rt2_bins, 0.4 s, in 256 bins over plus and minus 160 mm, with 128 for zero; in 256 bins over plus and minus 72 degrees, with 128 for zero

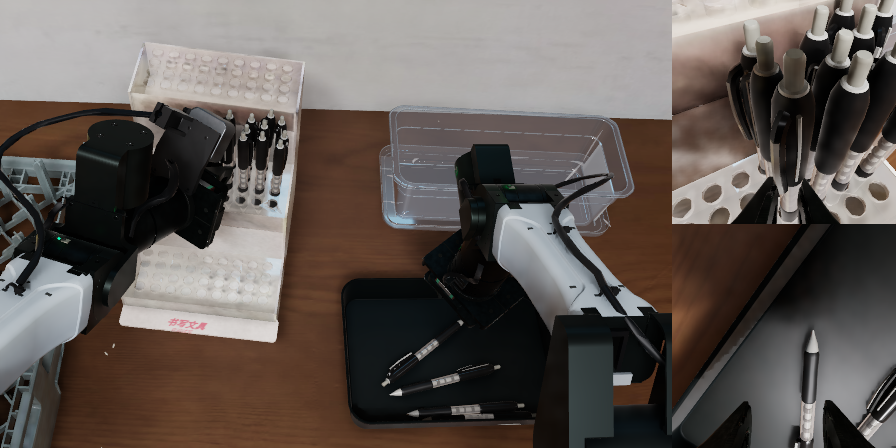R 410 -242 68, 13 0 -99, -78 -62 -10, 33. L 497 36 201, 73 -53 -44, -58 -81 1, 9. Camera 2 -7 879, 53 -10 -84, -4 -100 9

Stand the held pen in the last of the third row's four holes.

0 128 127 129 127 128 128 164 128 128 128 128 128 128 255
